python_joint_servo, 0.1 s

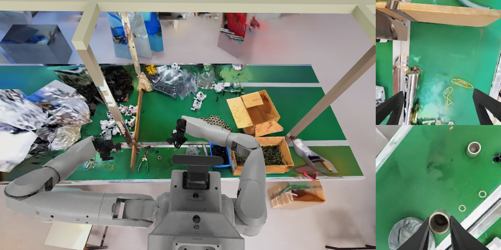R joints -67 -18 92 78 -10 -13 80, 492 108 115, -42 19 -89, 69 70 -17, 25. L joints 0 104 -36 -106 27 6 41, 406 532 163, 15 -21 -97, -98 -17 -12, 84. Camera -108 38 1422, 51 0 -86, 3 -100 2
right.servo_j([-1.175, -0.306, 1.602, 1.354, -0.166, -0.232, 1.396])
right.gripper.move(0.025)
left.servo_j([0.001, 1.810, -0.637, -1.849, 0.464, 0.101, 0.721])
left.gripper.move(0.084)

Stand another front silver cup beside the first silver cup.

right.servo_j([-1.166, -0.265, 1.602, 1.359, -0.163, -0.278, 1.377])
right.gripper.move(0.017)
left.servo_j([-0.001, 1.816, -0.643, -1.849, 0.458, 0.101, 0.714])
left.gripper.move(0.085)
